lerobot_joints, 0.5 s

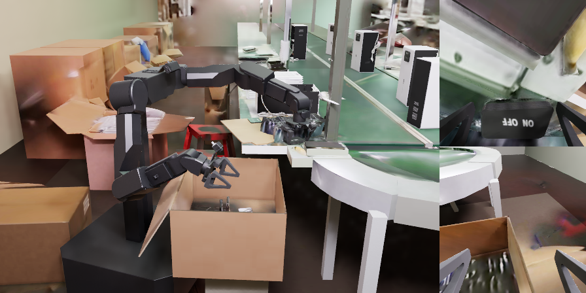R joints -10 20 -13 -108 -24 7 52, 488 -346 25, 94 2 -34, 2 -100 1, 99. L joints 92 -16 -115 40 105 -22 -75, 624 177 14, -1 0 -100, -67 -74 1, 99. Camera 902 -1604 631, -32 88 -34, 94 34 0
{"right_j1.pos": -10.0, "right_j2.pos": 20.2, "right_j3.pos": -13.4, "right_j4.pos": -108.5, "right_j5.pos": -23.6, "right_j6.pos": 6.6, "right_j7.pos": 51.8, "right_grip.pos": 99, "left_j1.pos": 92.1, "left_j2.pos": -16.3, "left_j3.pos": -115.2, "left_j4.pos": 39.6, "left_j5.pos": 105.3, "left_j6.pos": -21.5, "left_j7.pos": -75.3, "left_grip.pos": 99}

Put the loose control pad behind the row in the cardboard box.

{"right_j1.pos": -10.0, "right_j2.pos": 20.2, "right_j3.pos": -13.4, "right_j4.pos": -108.5, "right_j5.pos": -23.6, "right_j6.pos": 6.6, "right_j7.pos": 51.8, "right_grip.pos": 99, "left_j1.pos": 92.1, "left_j2.pos": -16.3, "left_j3.pos": -115.2, "left_j4.pos": 39.5, "left_j5.pos": 105.3, "left_j6.pos": -21.9, "left_j7.pos": -75.1, "left_grip.pos": 69}
